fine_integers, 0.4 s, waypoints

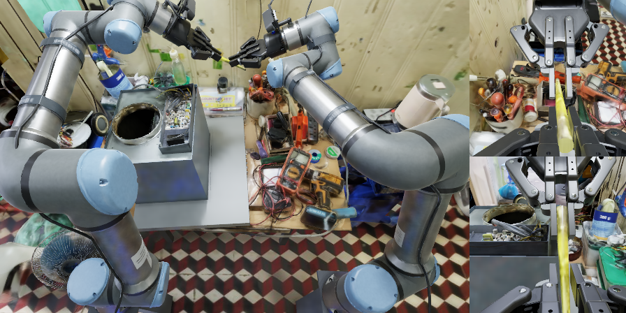R 622 1 446, -9 92 -39, 100 9 -1, 15. L 619 52 469, 7 -77 -64, -100 -9 -1, 13. Camera -108 -33 999, 55 3 -84, 3 -100 -1
62221,61,44585,-14197,-15439,-9325,1510,61911,5184,46939,17822,-16392,8418,1340

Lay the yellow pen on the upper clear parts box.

62389,-625,45110,-14187,-15434,-9344,0,61786,6001,47568,17837,-16373,8396,5351
